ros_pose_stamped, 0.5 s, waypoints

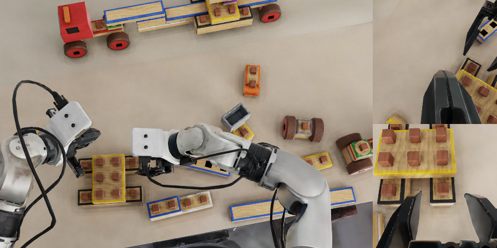R 293 87 54, 2 70 -71, 100 -4 -1, 47. L 331 160 131, 38 -58 -72, -86 -50 -5, 0. Camera 70 17 929, 31 -3 -95, -10 -100 0
right_pose: {position: {x: 0.2933, y: 0.0873, z: 0.0538}, orientation: {x: -0.668, y: -0.641, z: -0.269, w: 0.266}}
right_gripper: {position: 0.0465}
left_pose: {position: {x: 0.3312, y: 0.1601, z: 0.1311}, orientation: {x: 0.797, y: -0.471, z: 0.339, w: 0.167}}
left_gripper: {position: 0.0000}

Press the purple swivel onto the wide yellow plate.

right_pose: {position: {x: 0.2934, y: 0.0870, z: 0.0537}, orientation: {x: -0.668, y: -0.641, z: -0.269, w: 0.266}}
right_gripper: {position: 0.0473}
left_pose: {position: {x: 0.3274, y: 0.1654, z: 0.1302}, orientation: {x: 0.819, y: -0.430, z: 0.333, w: 0.181}}
